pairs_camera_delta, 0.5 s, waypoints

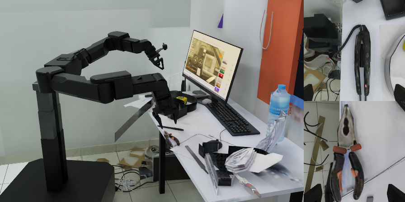R 78 109 1583, 23 89 39, 93 -32 19, 66. L 54 -224 2139, 52 73 45, 25 37 -89, 84. Camera 725, 0 -94 -34

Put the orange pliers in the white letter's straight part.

R: position x=+0 y=+40 z=+17 rotation rx=-0.1 ry=+0.1 rz=+1.7 grip=+1 | L: position x=+0 y=+0 z=+0 grip=+1
